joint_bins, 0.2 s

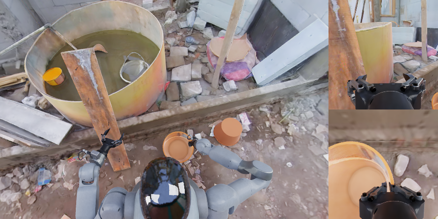R joints -14 33 -51 103 95 -33 34, 461 -199 192, 40 18 -90, 31 -95 -5, 7. L joints 100 -59 -73 -135 -42 33 24, 418 318 542, 92 -29 -27, -31 -95 -1, 97. Camera -1 -1 1568, 49 1 -87, 1 -100 -1

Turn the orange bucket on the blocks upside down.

138 123 114 140 106 130 128 0 128 128 128 128 128 128 128 255
